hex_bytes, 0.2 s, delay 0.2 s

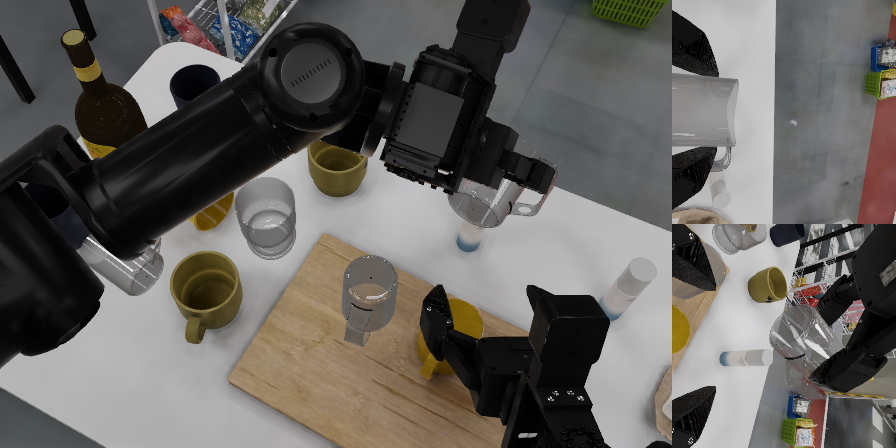R 157 669 319, -6 45 89, 100 8 3, 92. L 181 616 432, 46 80 39, 82 -21 -53, 68. Camera 837, 0 86 51, 100 0 0

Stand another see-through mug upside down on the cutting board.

8277EB7FC7928936620008027F4802800800800B64
